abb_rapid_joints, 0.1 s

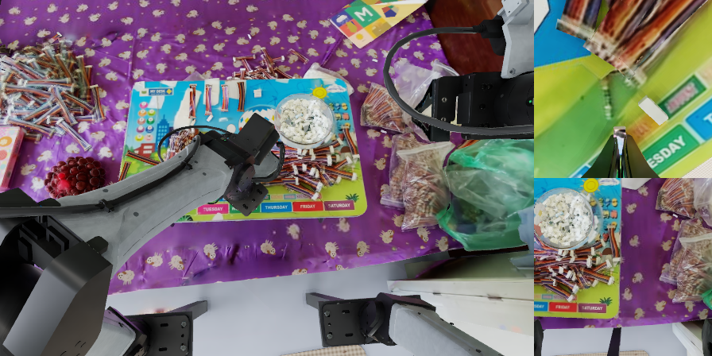R joints -13 78 99 -84 -7 -12, 278 -275 301, 46 2 -89, 1 -100 -1, 98. L joints -39 105 65 -43 1 8, 265 16 14, 8 -7 -99, -72 -69 0, 5. Camera 91 -6 612, 33 -5 -94, -6 -100 3
T_ROB_R: MoveAbsJ [-13.2,78.0,99.1,-84.2,-7.0,-12.1], vmax, fine, tool0;
T_ROB_R: g_MoveTo 98.2;
T_ROB_L: MoveAbsJ [-38.6,105.0,64.7,-43.4,0.6,7.5], vmax, fine, tool0;
T_ROB_L: g_MoveTo 5.4;

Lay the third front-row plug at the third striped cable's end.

T_ROB_L: MoveAbsJ [-38.5,103.9,66.0,-46.8,0.4,7.4], vmax, fine, tool0;
T_ROB_L: g_MoveTo 1.7;
